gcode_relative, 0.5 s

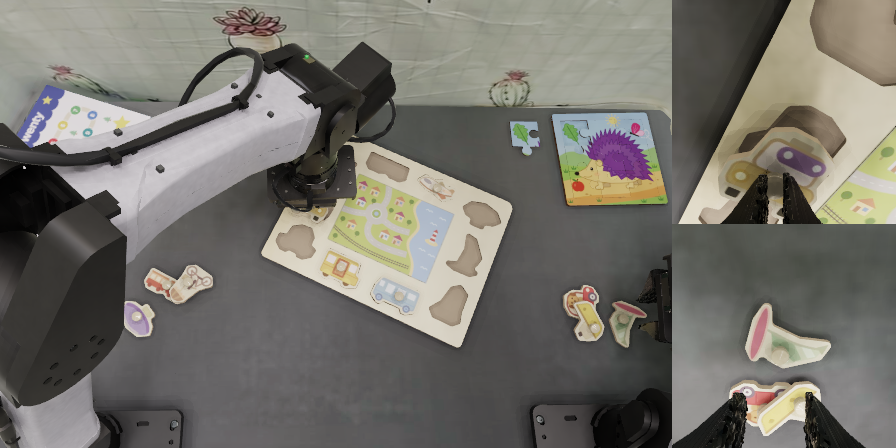R 138 -347 64, 1 -1 -100, -99 13 -1, 31. L 297 55 34, 0 3 -100, 5 -100 -3, 10. Camera 82 33 627, 29 -2 -96, -1 -100 1

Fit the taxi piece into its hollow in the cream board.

T1 G91 G1 X0.0 Y0.0 Z0.0 A0.0 B0.0 C0.0 S31.6
T2 G91 G1 X0.3 Y0.4 Z0.1 A0.2 B-0.3 C-0.1 S0.0
